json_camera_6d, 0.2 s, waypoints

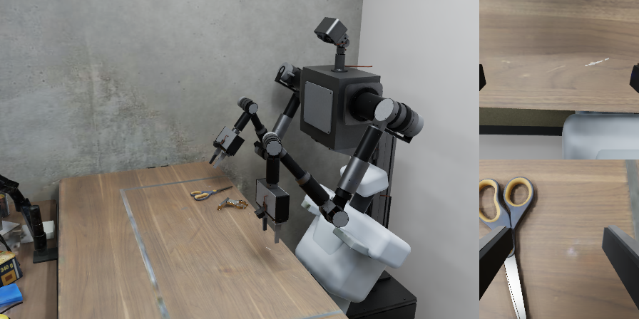R -113 16 2075, -57 82 6, -36 -31 88, 51. L 100 238 1548, -1 94 34, -37 -32 87, 82. Camera 840, 0 -94 -34
{"right": {"position": [-0.113, 0.016, 2.075], "rotation": [-0.735, -0.485, -0.473, -0.360, -0.313, 0.879], "gripper": 0.051}, "left": {"position": [0.100, 0.238, 1.548], "rotation": [-0.928, 0.117, -0.352, -0.371, -0.318, 0.872], "gripper": 0.082}}

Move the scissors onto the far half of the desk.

{"right": {"position": [-0.106, 0.050, 2.035], "rotation": [-0.625, -0.556, -0.548, -0.451, -0.315, 0.835], "gripper": 0.049}, "left": {"position": [0.100, 0.238, 1.548], "rotation": [-0.928, 0.116, -0.353, -0.371, -0.318, 0.872], "gripper": 0.082}}
